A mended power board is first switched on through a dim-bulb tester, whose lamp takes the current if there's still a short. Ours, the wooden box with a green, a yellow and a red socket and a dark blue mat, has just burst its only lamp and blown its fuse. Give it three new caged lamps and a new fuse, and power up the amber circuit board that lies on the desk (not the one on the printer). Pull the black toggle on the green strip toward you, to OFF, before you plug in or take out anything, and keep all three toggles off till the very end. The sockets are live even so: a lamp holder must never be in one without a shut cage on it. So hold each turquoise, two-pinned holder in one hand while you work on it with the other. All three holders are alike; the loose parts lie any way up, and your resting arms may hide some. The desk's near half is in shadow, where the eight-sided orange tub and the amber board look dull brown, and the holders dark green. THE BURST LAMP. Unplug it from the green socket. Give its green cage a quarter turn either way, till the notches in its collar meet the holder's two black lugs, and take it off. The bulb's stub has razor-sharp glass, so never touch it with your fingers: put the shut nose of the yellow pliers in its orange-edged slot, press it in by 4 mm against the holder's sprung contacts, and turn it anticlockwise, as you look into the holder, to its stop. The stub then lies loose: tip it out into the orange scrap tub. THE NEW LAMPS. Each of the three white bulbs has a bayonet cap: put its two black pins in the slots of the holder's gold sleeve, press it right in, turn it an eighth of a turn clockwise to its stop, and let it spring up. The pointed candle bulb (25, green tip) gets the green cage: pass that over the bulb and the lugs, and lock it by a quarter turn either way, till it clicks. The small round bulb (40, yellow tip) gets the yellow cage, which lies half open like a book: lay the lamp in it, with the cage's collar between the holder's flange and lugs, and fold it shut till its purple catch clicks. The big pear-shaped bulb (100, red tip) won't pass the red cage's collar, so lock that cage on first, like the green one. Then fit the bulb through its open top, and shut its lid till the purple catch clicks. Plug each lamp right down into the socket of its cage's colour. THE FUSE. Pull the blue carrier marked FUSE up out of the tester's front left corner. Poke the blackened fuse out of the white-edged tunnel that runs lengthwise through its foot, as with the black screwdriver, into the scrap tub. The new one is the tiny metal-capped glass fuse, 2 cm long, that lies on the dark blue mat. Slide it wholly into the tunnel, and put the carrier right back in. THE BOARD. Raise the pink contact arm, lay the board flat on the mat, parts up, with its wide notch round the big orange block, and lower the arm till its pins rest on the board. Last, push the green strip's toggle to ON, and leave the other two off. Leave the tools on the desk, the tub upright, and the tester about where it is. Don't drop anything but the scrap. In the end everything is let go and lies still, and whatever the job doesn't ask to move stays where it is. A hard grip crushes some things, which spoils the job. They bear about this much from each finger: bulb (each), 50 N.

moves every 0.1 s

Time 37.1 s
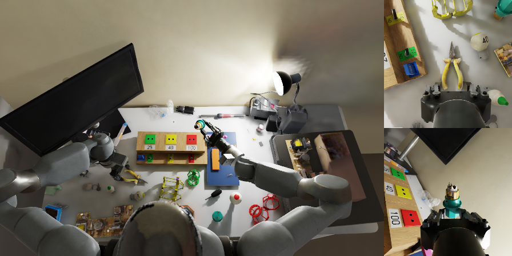C563 R517790402441515580548428549034e618722298 L430828350518598495465501406055e361711298

L502500500500501500460
L502500500
L502500500
L502500500
L502500500
L502500500
L502500500
L502500500
L502500500
R503497485498496498490 L502490500
R506494471496491495490 L502479500
R510491468495490494490 L502474501
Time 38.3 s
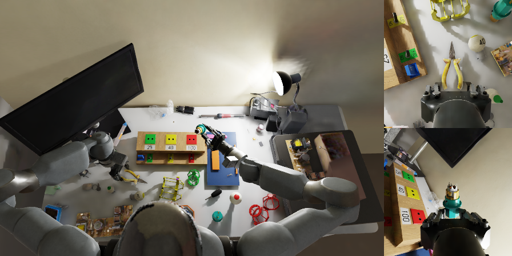C563 R517790394436521574541428556034e621718294 L430824349517598494465500407055e360710297

R509490468495490494490 L503472500501501498490
R507489466495490494490 L505471497502503498490
R508490468495491495490 L504471497502504498490
R508489468495490495490e513485470 L508480493504507496490
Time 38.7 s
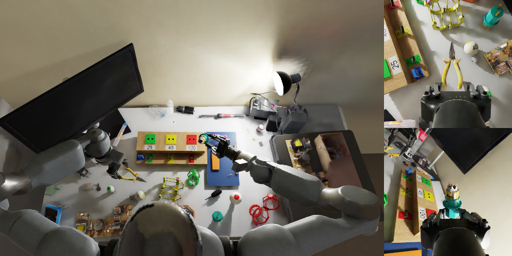C563 R520787380428532561525430567034e627709284 L431814348519598495461504408055e358706293

R508490466495489494490e512487469 L509489489506510494490e490499478
R509489469496491495490 L509494485505510494490e491500477
R507490468495490495490 L510494484505510493490
R506490467495489494490 L510493485506511493490
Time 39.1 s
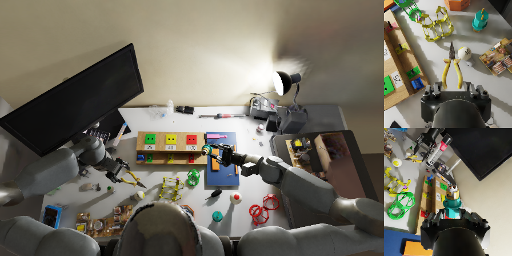C563 R522785366423544546508435575034e631704274 L434811343528596500449515415055e354705284

R505490473496490495490 L508495486505510494490
R503492471496489495490 L510495484506511494490
R502494468495488494490 L510495482506512493490
R501495475496491496490 L508496483504510495490
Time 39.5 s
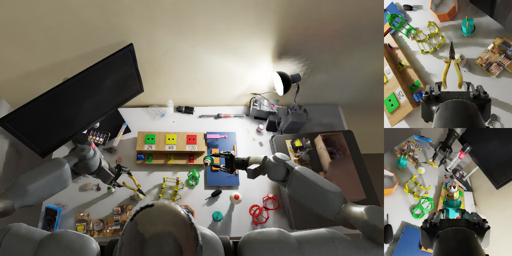C563 R523783353420553529490441580034e632701269 L437810337536593502438526426055e351703276

R498497475496489496490 L508496485505510495490
R497501468494486495490 L511494483507513492490
R497499479496490497490 L507496484504509494490
R493502479496490497490 L507496484504509495490
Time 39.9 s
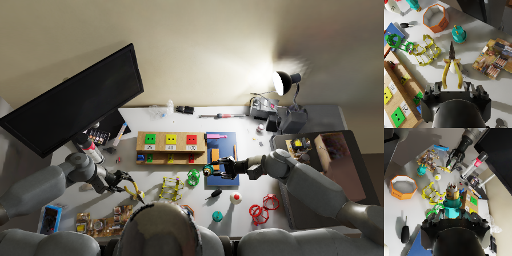C563 R522784342420559512474448581034e632700269 L440808332544590504431537438055e349701270

R491507472495486496490 L511494483507513493490
R492504480497489498490 L507496485504509495490
R490507483496490498490e496512515 L508496486504509495490
R488513476494486496490e493516522 L511493485507512493490
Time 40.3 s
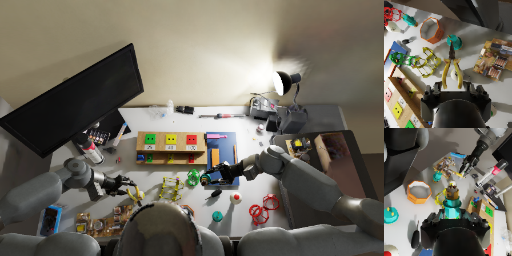C563 R518787332423563494457455578034e630703275 L443806326552585504425548453055e349699265

R488509482495490498490 L507496485504508495490
R487511485496490499490 L507496486503508495490
R485517481495487498490 L510493486506512493490
R485514483495489498490 L507495487504509494490
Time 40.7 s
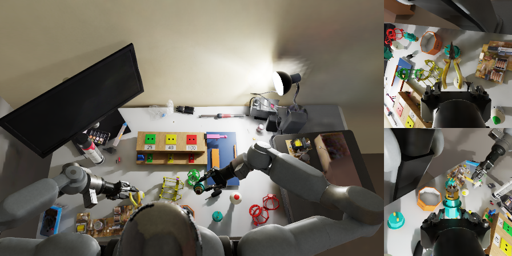C563 R511792324427564477443461572034e627708286 L446805321559580501424557467055e348698260

R486515484495489498490 L507495487504509494490
R483520482494487498490 L509494487506511494490
R483517484495488499490 L506496488504509495490
R484518484495488499490 L507495489504509494490
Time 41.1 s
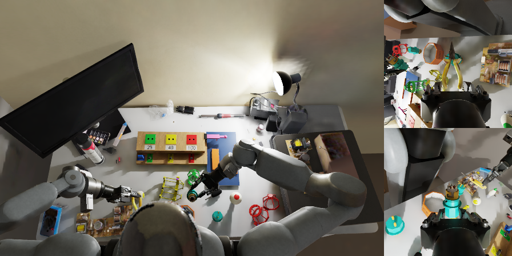C563 R505798318433563461431467564034e620714298 L449802316566575498426565483055e348697259

R483520482494487498490e475524529 L508494488506511494490
R484517483495489499490e478523523 L505496490505509495490
R482516485495489499490 L507495489504509494490
R482520483495487498490 L508494488505511494490
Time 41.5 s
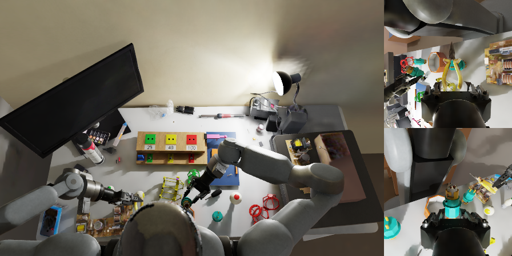C563 R498805311443561445420473553034e611722308 L452800311571570493430572499055e348697258

R482517484495489499490 L506495490504509495490
R493509492497495499490 L508494490505510494490
R500504500 L511493488507513492490
R502501501e501506496 L513491486508515491490
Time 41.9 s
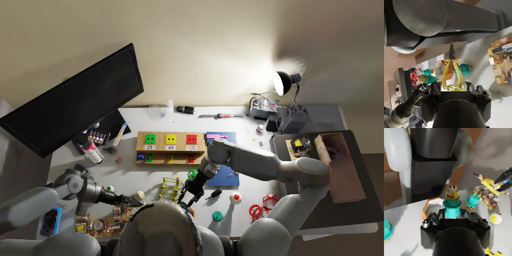C563 R495808307448560439416475547034e605726314 L456798306576563486439577518055e348697259

Re501506495 L512491487508515492490
L512490488507514492490
L513490489507514491490
L513490490508515491490
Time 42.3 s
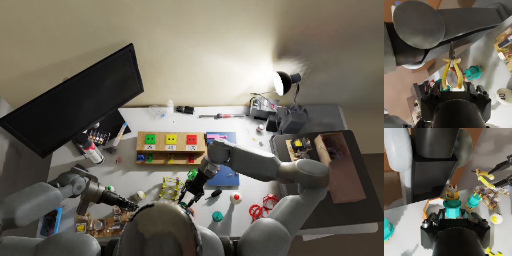C563 R495808307448560439416475547034e605727313 L460794301580556476455581538055e348699263

L512490490508515491490
L513489491508515491490
L513489493508515492490
L513489493508515492490e503513513
